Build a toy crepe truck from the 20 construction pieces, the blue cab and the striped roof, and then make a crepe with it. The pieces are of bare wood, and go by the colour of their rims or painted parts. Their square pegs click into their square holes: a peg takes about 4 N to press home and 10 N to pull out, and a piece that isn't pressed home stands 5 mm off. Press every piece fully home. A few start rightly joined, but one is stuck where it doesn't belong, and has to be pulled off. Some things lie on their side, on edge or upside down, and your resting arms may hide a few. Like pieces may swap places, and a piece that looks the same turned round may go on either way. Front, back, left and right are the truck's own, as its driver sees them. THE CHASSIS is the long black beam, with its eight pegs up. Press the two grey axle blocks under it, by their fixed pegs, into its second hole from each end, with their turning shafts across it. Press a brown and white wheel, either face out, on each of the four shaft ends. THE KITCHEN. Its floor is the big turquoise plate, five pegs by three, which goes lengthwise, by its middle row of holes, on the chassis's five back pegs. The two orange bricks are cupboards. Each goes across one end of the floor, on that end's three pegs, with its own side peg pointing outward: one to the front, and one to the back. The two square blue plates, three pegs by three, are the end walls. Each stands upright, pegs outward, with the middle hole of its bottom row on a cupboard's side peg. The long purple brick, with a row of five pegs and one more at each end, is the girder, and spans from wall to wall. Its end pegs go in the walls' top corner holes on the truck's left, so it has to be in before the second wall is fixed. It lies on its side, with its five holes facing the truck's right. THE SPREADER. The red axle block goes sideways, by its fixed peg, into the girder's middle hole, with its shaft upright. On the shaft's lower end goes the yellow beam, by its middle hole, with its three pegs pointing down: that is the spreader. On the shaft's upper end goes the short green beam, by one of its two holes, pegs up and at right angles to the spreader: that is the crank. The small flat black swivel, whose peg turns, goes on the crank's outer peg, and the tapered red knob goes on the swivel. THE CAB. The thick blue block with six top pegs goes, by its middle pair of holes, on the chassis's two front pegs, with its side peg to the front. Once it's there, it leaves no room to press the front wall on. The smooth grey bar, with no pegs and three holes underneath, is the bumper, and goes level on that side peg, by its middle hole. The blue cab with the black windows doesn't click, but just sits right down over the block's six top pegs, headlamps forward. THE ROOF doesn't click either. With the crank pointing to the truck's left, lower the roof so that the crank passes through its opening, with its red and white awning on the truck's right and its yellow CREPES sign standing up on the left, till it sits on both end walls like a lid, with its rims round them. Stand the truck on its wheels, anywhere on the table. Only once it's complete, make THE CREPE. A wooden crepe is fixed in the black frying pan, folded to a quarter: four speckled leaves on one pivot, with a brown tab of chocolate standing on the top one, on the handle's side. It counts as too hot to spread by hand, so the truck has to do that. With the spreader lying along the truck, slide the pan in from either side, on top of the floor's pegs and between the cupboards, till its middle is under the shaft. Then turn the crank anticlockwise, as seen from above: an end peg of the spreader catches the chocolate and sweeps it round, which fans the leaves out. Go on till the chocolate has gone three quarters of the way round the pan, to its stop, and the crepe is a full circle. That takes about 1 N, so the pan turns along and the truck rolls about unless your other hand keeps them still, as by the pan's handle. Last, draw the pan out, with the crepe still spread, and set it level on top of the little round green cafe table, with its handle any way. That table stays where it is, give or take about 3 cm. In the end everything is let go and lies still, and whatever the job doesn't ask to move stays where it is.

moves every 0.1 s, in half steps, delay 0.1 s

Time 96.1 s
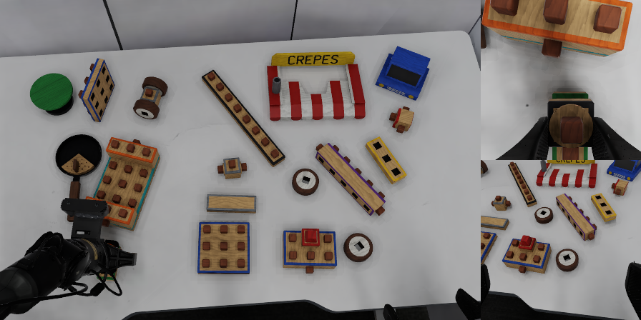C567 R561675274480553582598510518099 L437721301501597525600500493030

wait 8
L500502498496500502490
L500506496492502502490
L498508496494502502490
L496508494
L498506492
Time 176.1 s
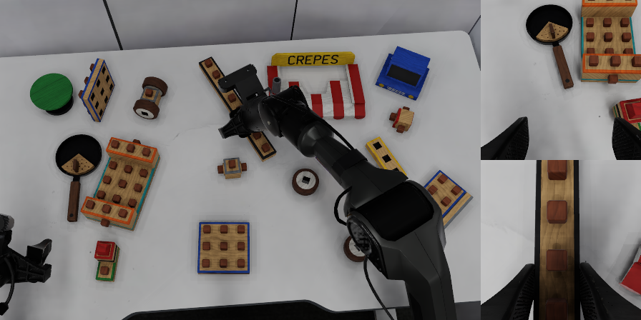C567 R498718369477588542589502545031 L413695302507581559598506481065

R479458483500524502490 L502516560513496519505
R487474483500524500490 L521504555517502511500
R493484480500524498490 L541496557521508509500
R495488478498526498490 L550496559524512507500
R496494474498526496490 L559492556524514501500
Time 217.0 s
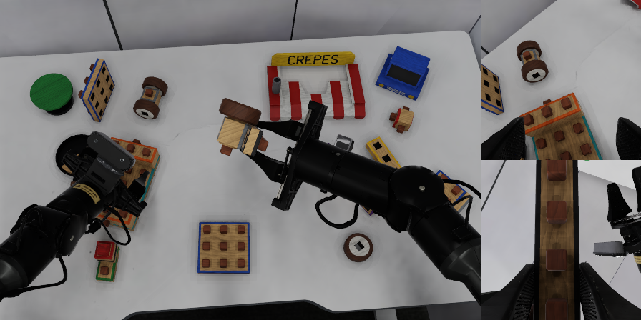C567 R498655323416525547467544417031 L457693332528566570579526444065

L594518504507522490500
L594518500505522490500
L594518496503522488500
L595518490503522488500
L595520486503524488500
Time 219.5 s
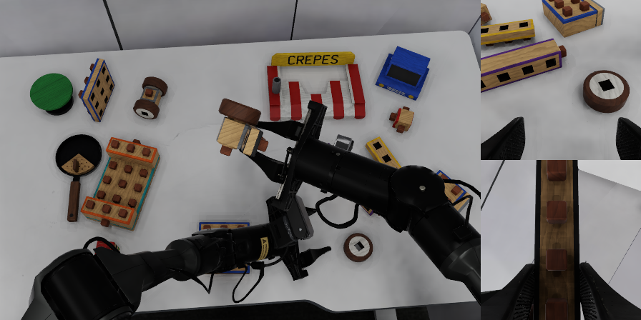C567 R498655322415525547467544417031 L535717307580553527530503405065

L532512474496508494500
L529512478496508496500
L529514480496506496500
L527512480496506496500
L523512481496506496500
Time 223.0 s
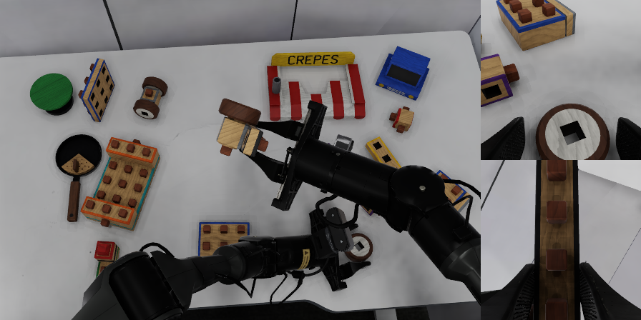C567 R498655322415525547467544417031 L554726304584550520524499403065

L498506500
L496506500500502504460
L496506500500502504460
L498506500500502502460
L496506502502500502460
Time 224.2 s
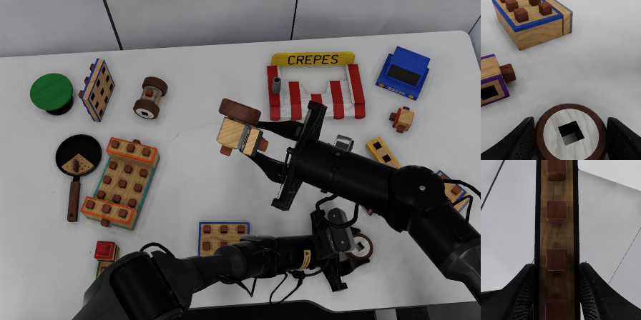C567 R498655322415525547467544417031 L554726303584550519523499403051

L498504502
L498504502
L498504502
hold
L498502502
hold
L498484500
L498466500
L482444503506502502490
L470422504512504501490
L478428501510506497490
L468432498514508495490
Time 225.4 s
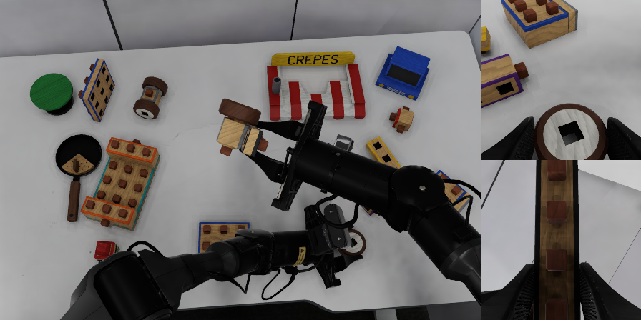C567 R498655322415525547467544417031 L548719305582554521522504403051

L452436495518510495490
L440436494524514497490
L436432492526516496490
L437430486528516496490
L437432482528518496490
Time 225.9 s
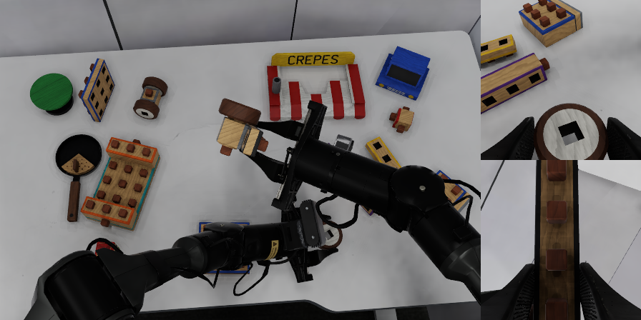C567 R498655322415525547467544417031 L535713305580555523516517403051

L439430482530518494490
L439426482533518492490
L453434483529516492490
L462422492533516490490
L466412498539516488490
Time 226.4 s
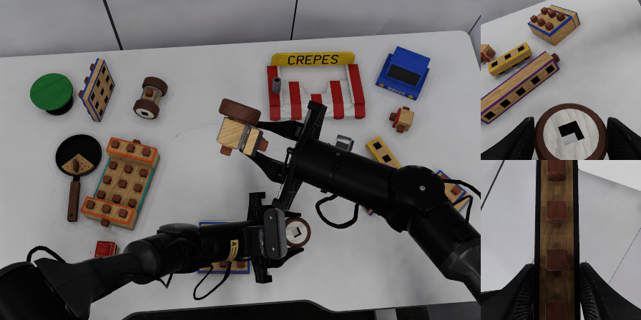C567 R498655322415525547467544417031 L521704304582552526507535407051

L478424497531514488490
L480420499535514486490
L476414499539514486490
L482426497531512488490
L480420497535512488490
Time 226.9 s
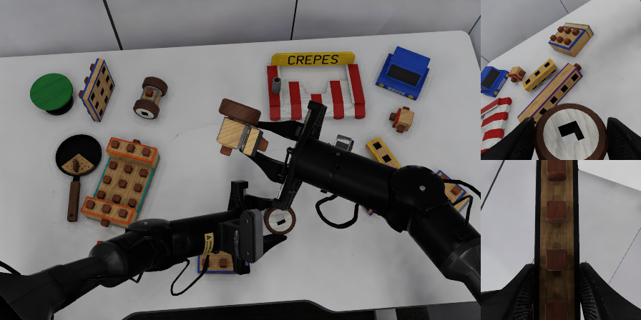C567 R498655322415525547467544417031 L513691306585542532503557418051

L474416494539512488490
L466406492547512489490
L463402490551512489490
L463406488551512491490
L461410486551510491490
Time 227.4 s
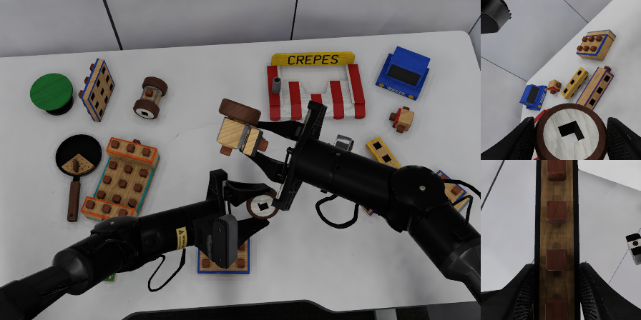C567 R498655322415525547467544417031 L505678307587531538500577436051

L461412482551510493490
L461414478552510495490
L462416474552510495490
L462420472552508495490
L464424470552508497490
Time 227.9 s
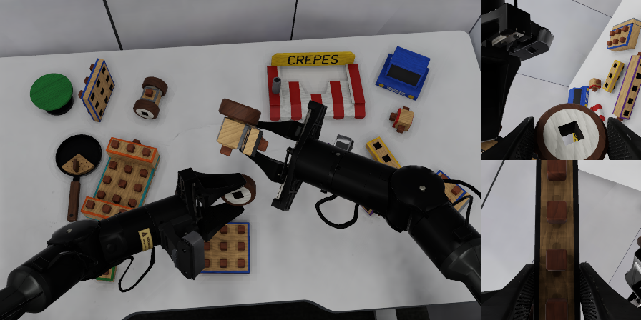C567 R498655322415525547467544417031 L495665306588517544497595469051

L464426468552506497490
R492514500496498500490 L464428464552506499490
R482530499492496498490 L464432462552506499490
R468556498486492493490 L466438460550504501490
R458576495481490491490 L468444460550504503490
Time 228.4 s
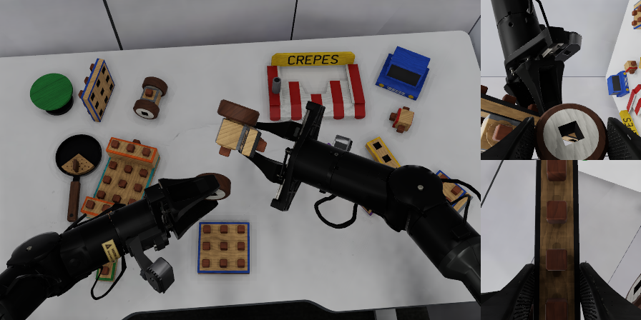C567 R496659322415529544470542414031 L486655302588506547493600501051

R468560496484492493490 L480458467536504500490
R468562492484492493490 L486482473528506502490
R467570490483492491490 L487500479524504505490
R463574488481490491490 L487506479522504507490
R463580484481490491490 L485528483519504511490
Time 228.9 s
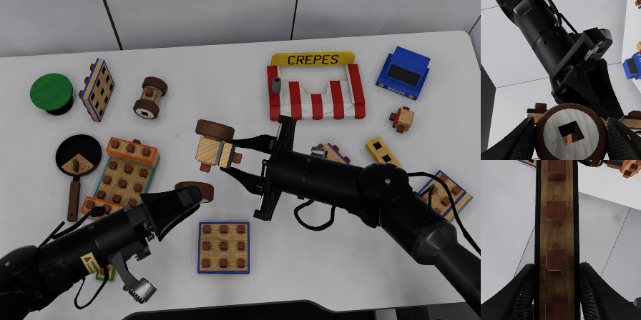C567 R489672320414538534478534408031 L482657300587505549485597517051

R463582480481490489490 L485548485515506513490
R465578478483490489490 L487554487513506515490
R473568480483492491490 L489556485509506515490
R481556485486494493490 L491550485507506510490
R485544487488496493490 L493544484507508508490
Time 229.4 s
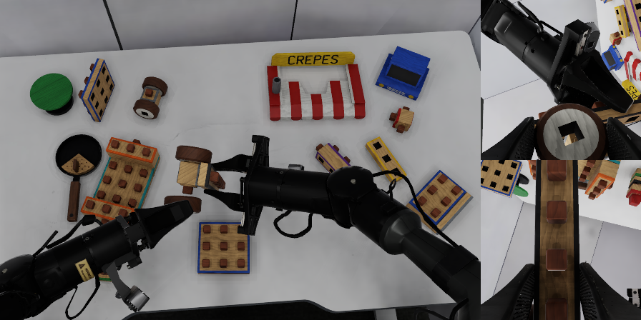C567 R484684316415546526485526405031 L477669299586514549473594522051

R487538485490496495490 L495534486508508506490
R489532487492498496490 L499524486506506502490
R493526492492498496490 L501512486504506500490
R496520494494500498490 L502506492504506498490
R498516498 L502502496504506498490
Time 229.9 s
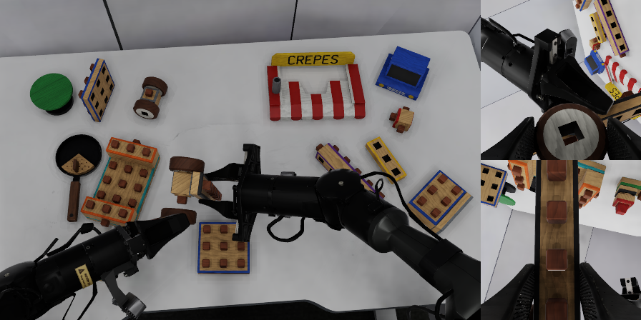C567 R482688314415548522488524404031 L476677298586519548467591524051

R498514498 L504502496504506498490
R498514498 L504502496504506498490
R500514498 L504502498504506498490
R500510498 L504500498504506496490
R500508498 L506496494504506496490
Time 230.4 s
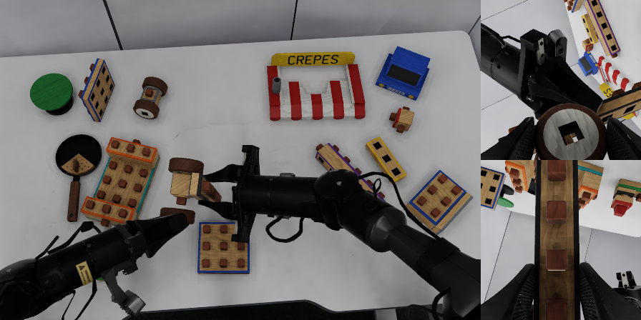C567 R482689314415549521488522403031 L474680300585522548464590524051

R500506500 L508488493504506494490
R502504500 L508486493504506494490
L509486491502506494490
L509486491502504492490
L508484493502504492490
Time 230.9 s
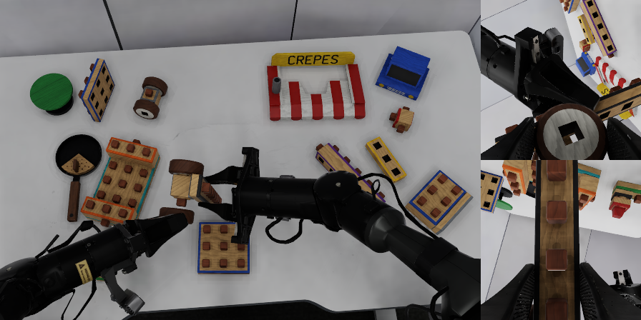C567 R482689314415549521488521403031 L474681300585522547463590525051

L506486494502504494490
L504490496
L502494498
hold
hold
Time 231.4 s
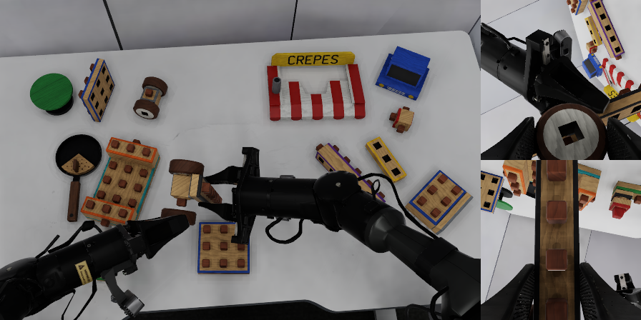C567 R482689314415549521488522403031 L475679299587519546466590526051

hold
L486486495
L475474488
L457458481
L447450477
L451452477
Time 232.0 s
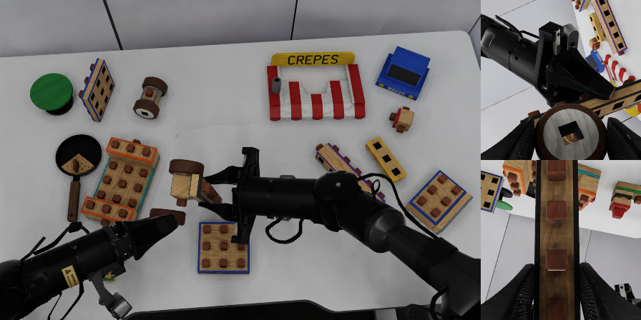C567 R482689314415549521488522403031 L469673297586518547467591526051

L457460477
L475476484
L489490491
L496496498
L496498502
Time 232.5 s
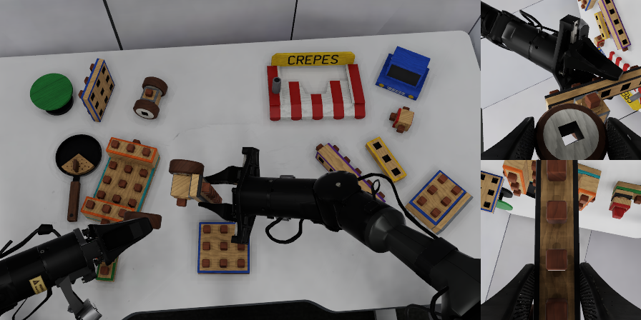C567 R482689314415549521488522403031 L464668294587518546468591526051

L496498502
L496498502
hold
hold
hold
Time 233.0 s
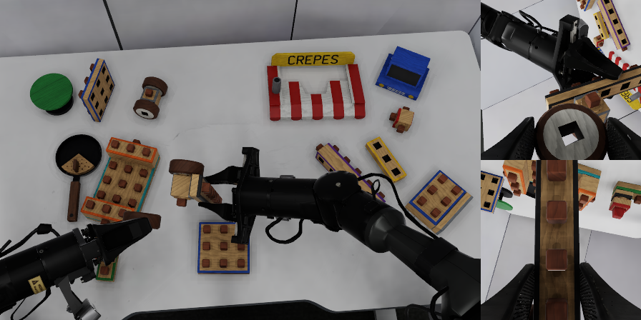C567 R482689314416549521488522403031 L464668294587518546467591526051

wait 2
L516512505
L529526510500500496490
L535538516498500496490
L533542520496498496490
L527540520494496498490
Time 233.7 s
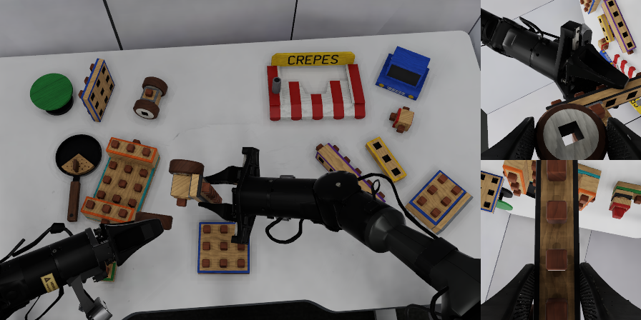C567 R482689314416549521488522403031 L469671296588516544469591528051

L519532513
L515528511
L513528509496498498490
L513528509
L514526507
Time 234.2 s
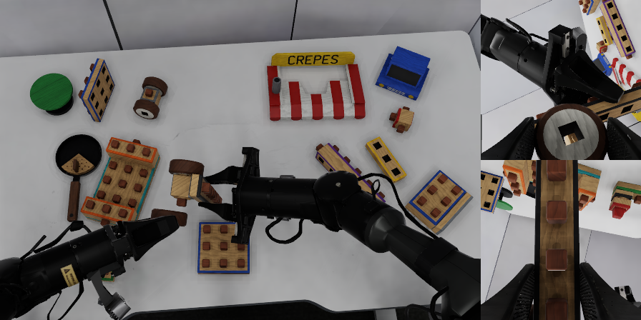C567 R482689314416549521488522403031 L473676298588515544471592527051

L510518503
L510518503
L510522505
L510522505
L504520502
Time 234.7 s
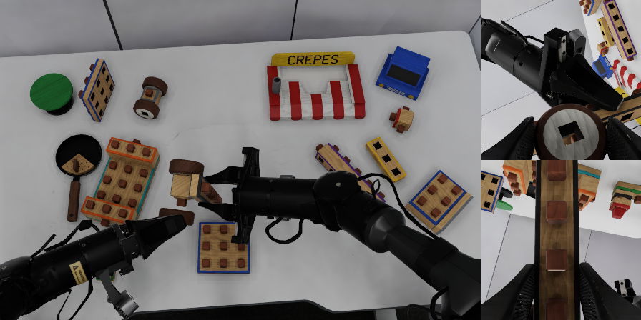C567 R482689314416549521488522403031 L475677298589514544472592527051

L502518500
L500516500
L500516500
L500516500
L500516500
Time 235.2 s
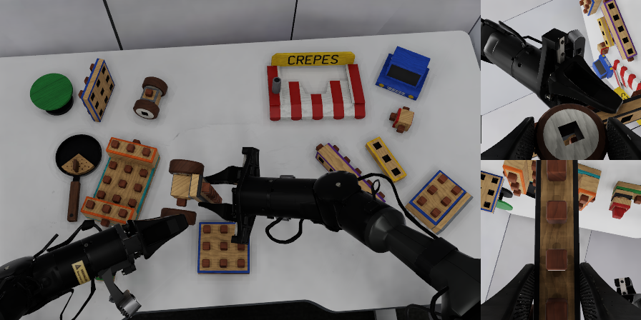C567 R482689314415549521488522403031 L475678298588515544471592527051

L500512502
L500508502
L500504500
hold
hold
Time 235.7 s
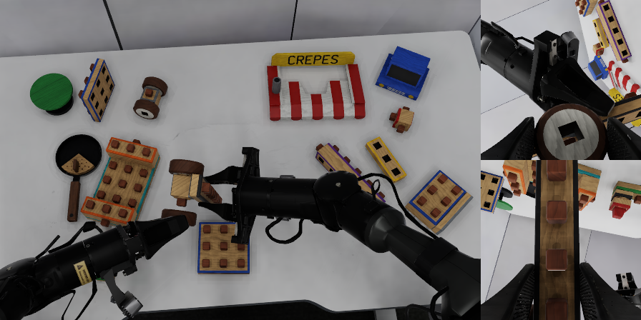C567 R482689314415549521488522403031 L475679299588516545471592525051

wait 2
L500498504
L502498508
L501498510
L501496510
L501494510
L502492508
L500492508
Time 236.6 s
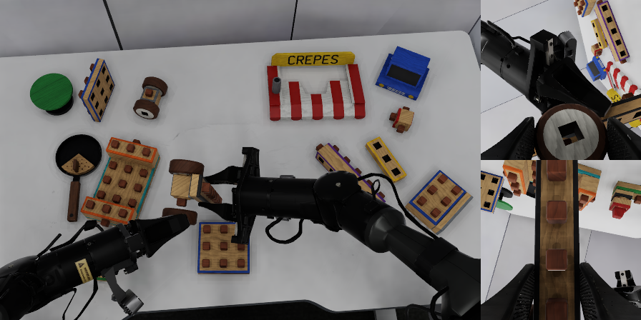C567 R482689314415549521488522403031 L475679299588516545470592525051

L500494506
L500494504
L500494504
L500494504
L500494504
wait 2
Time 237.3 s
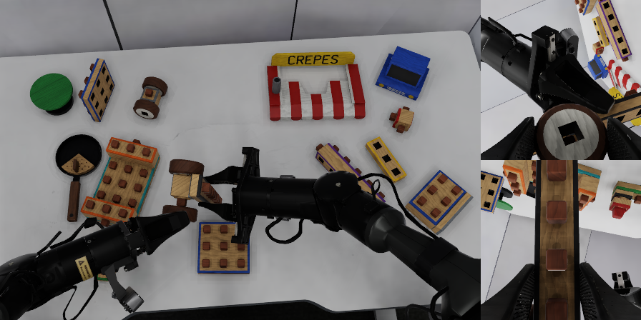C567 R482689314415549521488522403031 L476678300588516545471592525051

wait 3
L502502500
hold
L502500502
L500500504
L500500506
L500500506
L502500504
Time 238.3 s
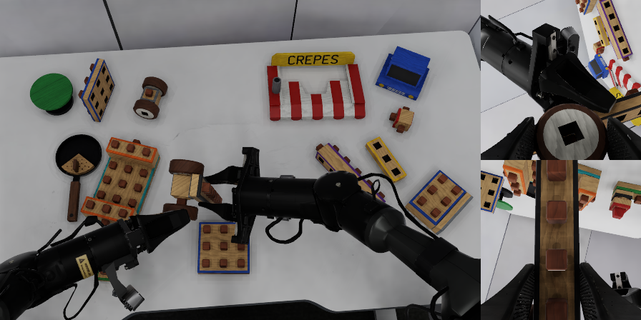C567 R482689314416549521488522403031 L476678301588516545471592525051

L502500504
L502500506
L500500504
hold
hold
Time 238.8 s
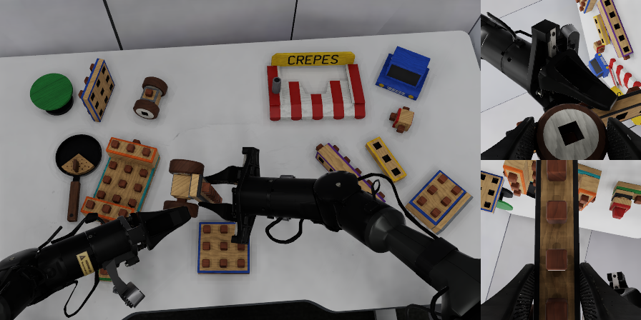C567 R482689314416549521488522403031 L476678302588515545471592526051

hold
R495506486502492498490 L497494512502496498490
R490512471502484496490 L495486524504492496490
R486516461504480494490 L490482531506492496490
R483520449504474494490 L488476535506490496490
R483518451504476494490 L488478533506490496490
R485518453504478494490 L490480527504490496490
R485518453504478494490 L488480527504490496490
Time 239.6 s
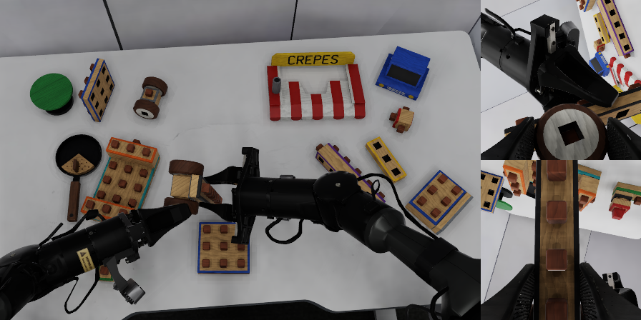C567 R482690314416549522488522403031 L476678303588515545471592526051

R485518453504476496490 L488480527504490496490
R488514463502482496490 L493484522504492496490
R490510471502486498490 L495488516502494496490
R491506479500490498490 L495492510502496498490
R493506484500492500490 L498494508
R493506484500492500490 L498494508500496498490
R495502490500494500490 L498496506
R498502494498496500490 L500498502498498498490
R500500500498500502490 L502500500
R500498504498502502490 L502502496498500500490
R500498504
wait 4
L500502500498500500516
L500502500498500500516
L500502500498500500513
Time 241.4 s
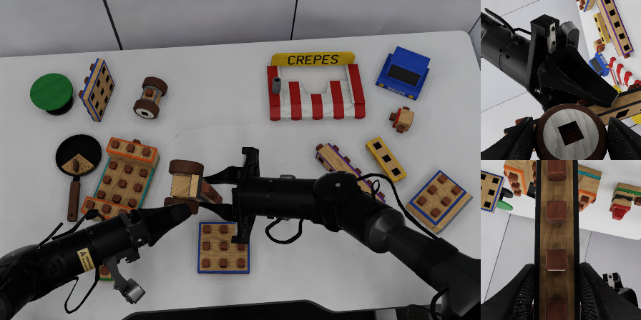C567 R481689313415549521489522403031 L476678303588516545471592525064

R502500504
R502500506 L502500496
R502500506 L502500496
R502500504
R502500504 L489498489
L477496485
L479496483
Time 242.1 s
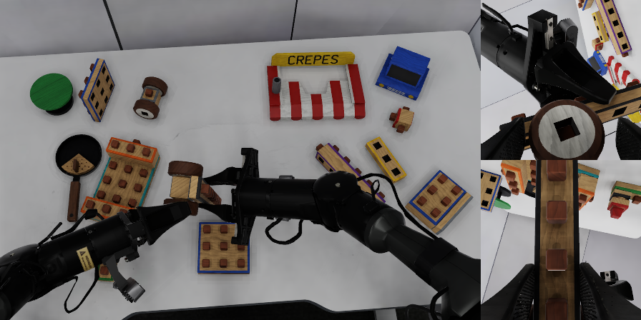C567 R481689313415549521489522403031 L474678303587516546470592525065

L483498479
L483498479
L483498479
L485498479
L487500479
